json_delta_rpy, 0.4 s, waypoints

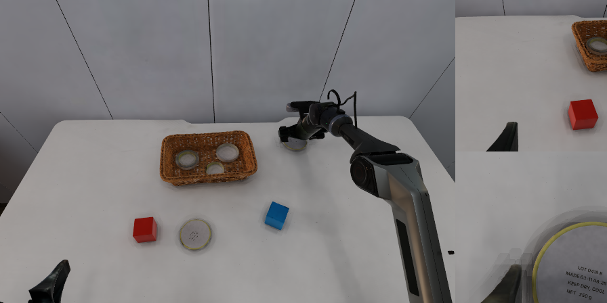R 609 -261 29, 43 4 -90, 7 -100 -1, 99. L 117 301 304, 87 -2 -50, -2 -100 0, 100. Camera 5 16 688, 64 -3 -77, -5 -100 0

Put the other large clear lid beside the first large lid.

{"right": {"position": {"x": -1.1, "y": -0.4, "z": -12.5}, "rotation": {"roll": 0.0, "pitch": 0.2, "yaw": -0.4}, "grip": 1.00}, "left": {"position": {"x": 0.1, "y": -0.1, "z": 0.1}}}
